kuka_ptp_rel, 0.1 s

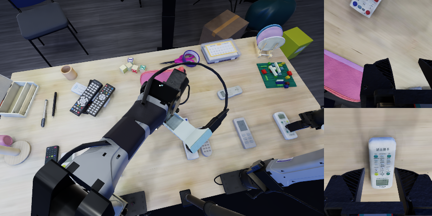R joints -62 102 70 -60 -2 117, 150 -513 48, 2 5 -100, -1 100 5, 57. L joints -41 97 78 -63 -7 106, 271 42 108, 17 1 -98, -55 83 -8, 60. Camera 71 74 661, 40 -8 -91, -19 -98 0

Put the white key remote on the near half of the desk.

R: PTP_REL {A1 0.07, A2 -0.23, A3 1.07, A4 -1.41, A5 -0.05, A6 0.01}
R: GRIP(55.9)
L: PTP_REL {A1 5.11, A2 0.39, A3 0.65, A4 0.34, A5 0.40, A6 -2.89}
L: GRIP(63.0)
